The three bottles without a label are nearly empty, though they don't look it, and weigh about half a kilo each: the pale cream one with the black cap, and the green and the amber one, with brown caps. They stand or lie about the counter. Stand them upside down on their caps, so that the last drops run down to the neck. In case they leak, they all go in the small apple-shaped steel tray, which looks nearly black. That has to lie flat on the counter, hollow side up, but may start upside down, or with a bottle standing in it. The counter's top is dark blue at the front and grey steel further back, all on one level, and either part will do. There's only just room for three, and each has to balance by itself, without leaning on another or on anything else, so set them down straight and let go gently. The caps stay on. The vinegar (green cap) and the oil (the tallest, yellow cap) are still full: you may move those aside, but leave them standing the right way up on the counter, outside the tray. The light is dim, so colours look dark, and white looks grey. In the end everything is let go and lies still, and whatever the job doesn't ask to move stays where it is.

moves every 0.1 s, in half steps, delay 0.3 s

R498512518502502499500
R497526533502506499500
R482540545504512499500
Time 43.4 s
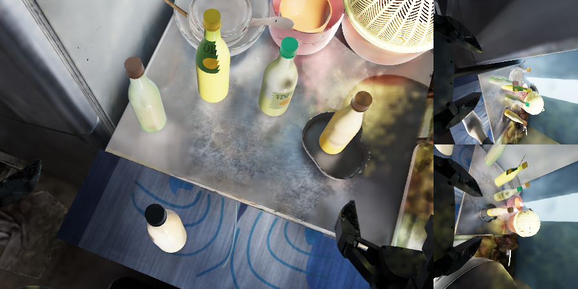C570 R564656285513560579598501482108e556638161 L427655310545558567583500444108e395618184

R475542554508518497500e485516523
R468534535505508502500e495508515
R469536533506510500500
R479540542511522494500
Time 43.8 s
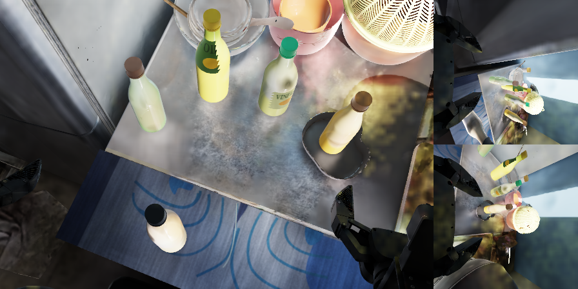C570 R565661292522556579596499474108e554640164 L427655310545558567583500444108e395618184

R463538533506514500500
R463538533510512498495
R475540543514520493495e476516534
R468542529508512497500e492512531
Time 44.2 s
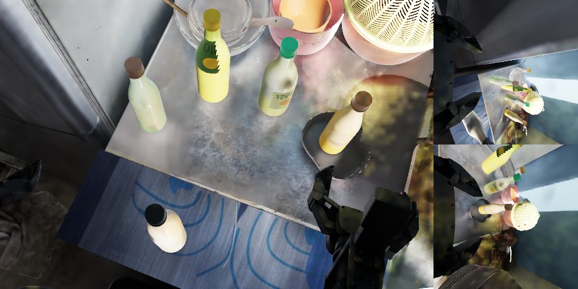C570 R561668300533551579593499463108e550643168 L427655310545558567583500444108e395618184

R473538531511510494500
R482544539515516488500
R474546529509510495500
R483544528512506493500e507510542
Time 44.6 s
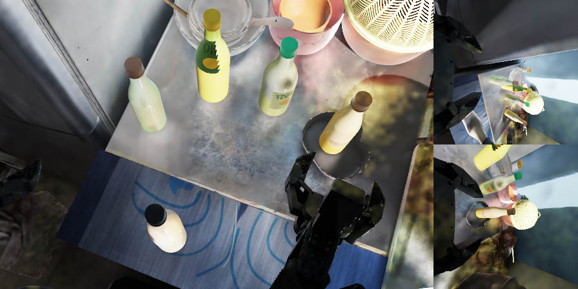C570 R557674306544543579588499452103e545646173 L427655310545558567583500444108e395618184

R494546530519506489500e516510549
R491550527513502489500
R494538519512498491500
R500530517512494493500e519502534
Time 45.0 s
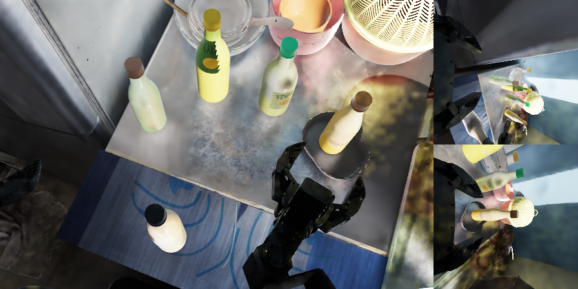C570 R554682312553531579583500445103e542648180 L427655310545558567583500444108e395618184

R504532511508494493500e527500533
R504522511508496493500
R501516508505498496500
R500514506504496499500e518498521
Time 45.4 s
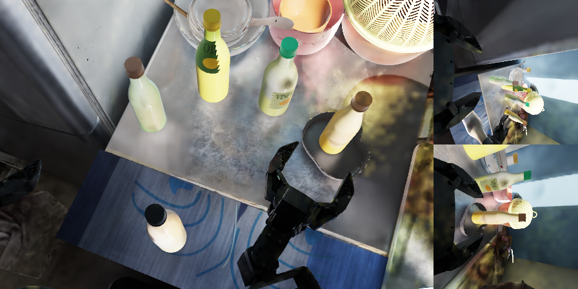C570 R554690316553520582584500446103e543649187 L427655310545558567583500444108e395618184

R505508507506494498500e525498521
R509510507505494496500
R507512506503496497500
R507512506503496497500
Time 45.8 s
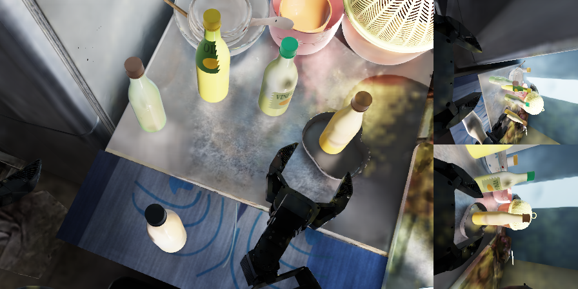C570 R555693317552516584585500448103e545649191 L427655310545558567583500444108e395618184

R502506506e513498519
R501504502e514498514
R499498503
hold
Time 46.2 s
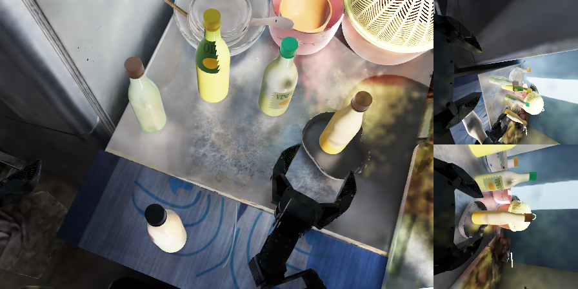C570 R556695318550512586587500450103e547649194 L427655310545558567583500444108e395618184

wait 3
R515502522
R527506543
R535502553
R532502552
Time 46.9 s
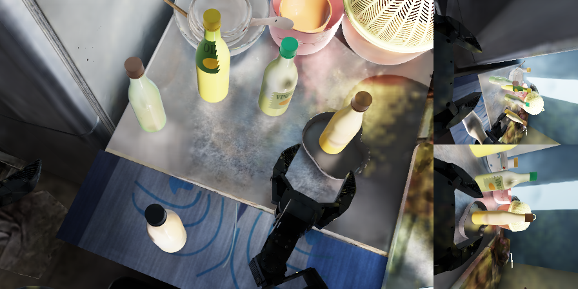C570 R556696319549512586587500451103e549649196 L427655310545558567583500444108e395618184

R524502542
R516500532e508494540
R509500518e513494529
R504498511
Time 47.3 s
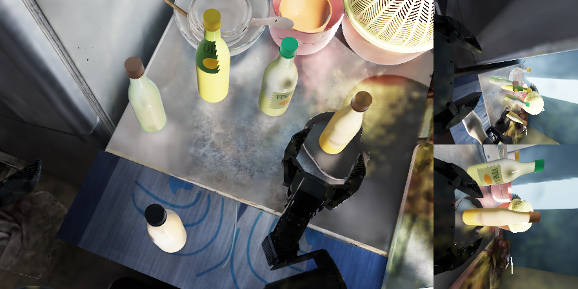C570 R562697328549512586587500451103e549649203 L427655310545558567583500444108e395618184

R501500504500500500460
R501502502500500500460
R499500503500500500460
R498500501500500500460
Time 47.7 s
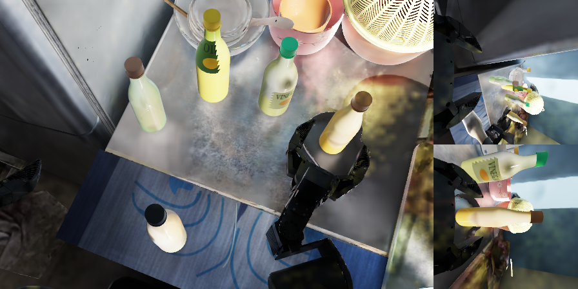C570 R564697332549512586587500450101e550648208 L427655310545558567583500444108e395618184

R496500501500500500460
R498500501500500500460
R500500500500500500460
R500500500500500500460
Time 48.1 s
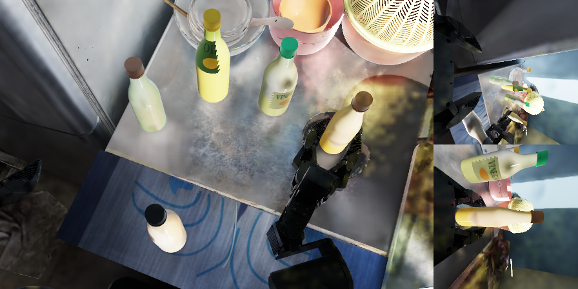C570 R564697332549512586587500450048e550648208 L427655310545558567583500444108e395618184

R500500500500500500460
R500494500
R500486500
R500472500
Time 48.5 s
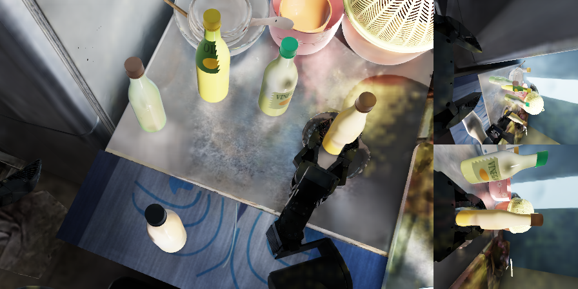C570 R564697332549512586587500450042e550648208 L427655310545558567583500444108e395618184

R501458502
R498450505e536492493
R498452505e537490495
R496464508
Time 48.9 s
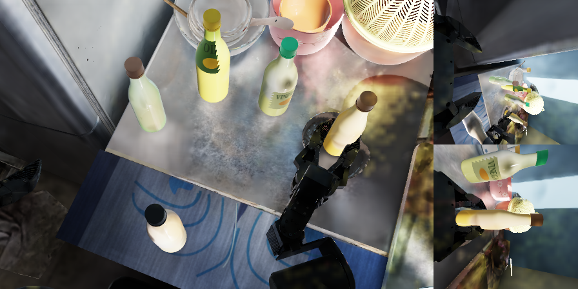C570 R565696331550514586587499450042e552647207 L427655310545558567583500444108e395618184

R496474508506498500490
R500484504
R500486504
R500486506
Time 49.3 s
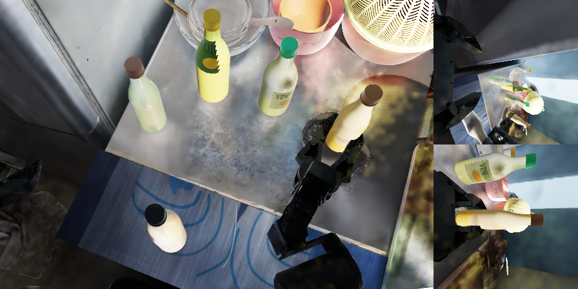C570 R564691331550514586587499450042e557646205 L427655310545558567583500444108e395618184

R500486506
R500488504
R499490503
R499494503
hold
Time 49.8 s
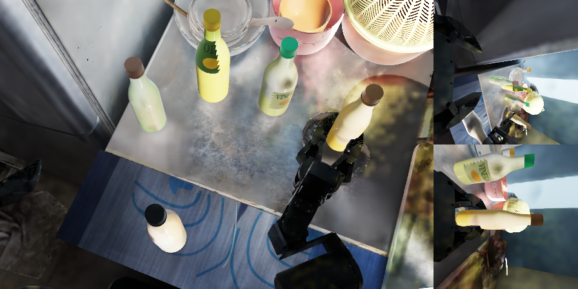C570 R564690331549513586587500450042e557646205 L427655310545558567583500444108e395618184

hold
hold
hold
R502480493497496497490 L503504503
